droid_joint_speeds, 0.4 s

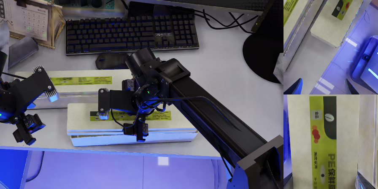R joints 29 113 97 -58 -15 -62, 367 -51 104, 8 36 -93, 100 1 9, 70. L joints -17 87 83 -61 18 39, 326 153 194, 23 -40 -89, -87 -50 0, 52. Camera 9 -11 848, 49 -10 -87, -5 -100 8

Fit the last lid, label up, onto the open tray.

[-0.06, 0.03, 0.00, -0.09, -0.06, -0.06, 0.66, 0.00, 0.00, 0.00, 0.00, 0.00, 0.00, 0.39]
